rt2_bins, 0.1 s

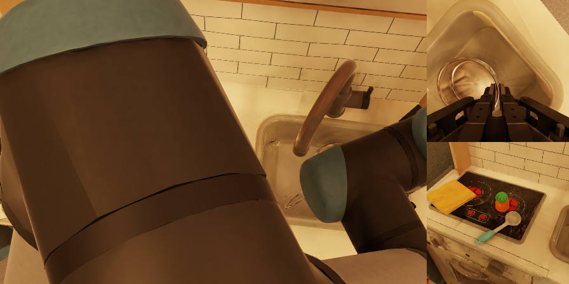R 372 -336 60, 9 8 -99, -68 -73 -12, 6. Camera 75 -137 909, 38 4 -92, 12 -99 0

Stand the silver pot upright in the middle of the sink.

0 128 128 127 128 128 128 255
